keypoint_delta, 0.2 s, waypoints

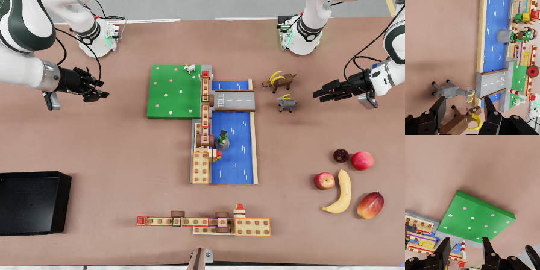R -377 771 449, 47 84 26, -48 0 88, 48. L 440 848 452, -69 73 2, -73 -69 -3, 57. Camera 1047, -2 94 33, 100 2 0

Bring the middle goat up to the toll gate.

R474466473496506491494504500 L507514501498492487484489514
